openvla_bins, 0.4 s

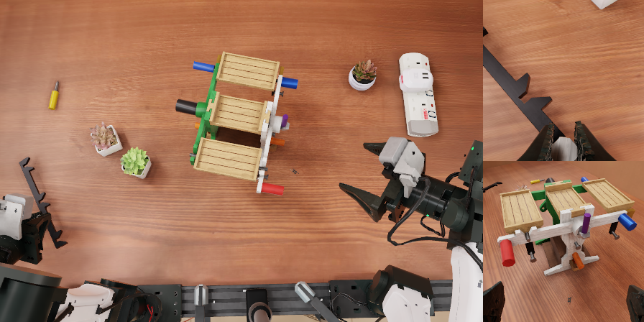R 193 12 666, -76 -36 54, 54 -81 22, 79. L -407 118 828, 22 -43 87, 97 22 -13, 13. Camera 880, -1 -30 -95

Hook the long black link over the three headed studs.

128 128 128 128 128 128 222 128 128 128 128 128 128 0
